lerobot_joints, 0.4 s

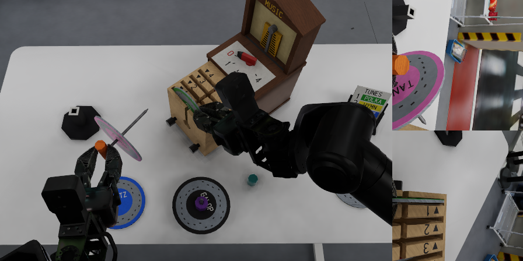R joints -41 -40 45 -118 -72 55 -27, 513 -8 183, 61 51 -61, 65 -76 2, 4. L joints 20 38 -16 -150 47 32 57, 412 187 208, 93 6 -37, 9 -99 6, 20. Camera 139 -4 858, 44 1 -90, 0 -100 -1
{"right_j1.pos": -41.5, "right_j2.pos": -39.9, "right_j3.pos": 45.1, "right_j4.pos": -118.0, "right_j5.pos": -71.7, "right_j6.pos": 55.1, "right_j7.pos": -26.8, "right_grip.pos": 4, "left_j1.pos": 19.6, "left_j2.pos": 37.6, "left_j3.pos": -15.8, "left_j4.pos": -150.1, "left_j5.pos": 47.1, "left_j6.pos": 31.5, "left_j7.pos": 56.7, "left_grip.pos": 21}

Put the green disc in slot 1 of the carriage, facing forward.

{"right_j1.pos": -41.4, "right_j2.pos": -39.8, "right_j3.pos": 45.3, "right_j4.pos": -116.9, "right_j5.pos": -71.9, "right_j6.pos": 55.5, "right_j7.pos": -26.5, "right_grip.pos": 0, "left_j1.pos": 19.6, "left_j2.pos": 37.6, "left_j3.pos": -15.8, "left_j4.pos": -150.1, "left_j5.pos": 47.1, "left_j6.pos": 31.5, "left_j7.pos": 56.7, "left_grip.pos": 0}
